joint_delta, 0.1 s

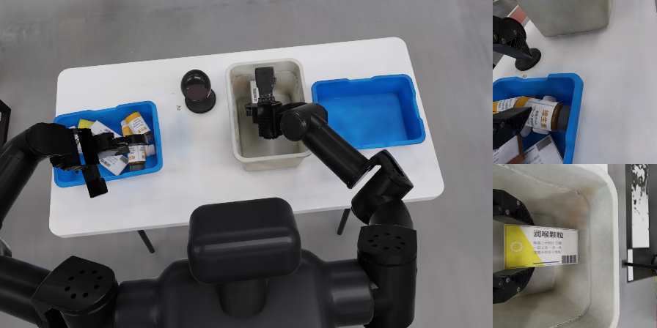R joints -42 -21 51 -77 -81 39 -52, 592 -103 97, 59 0 -81, -1 -100 0, 58. L joints -60 64 -77 -80 -62 -46 -4, 486 271 135, 32 -51 -79, -2 84 -55, 69. Camera -43 -14 1296, 35 -2 -94, -10 -100 -2

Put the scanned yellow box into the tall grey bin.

R512541531603565448578459 L458457485552426450466499
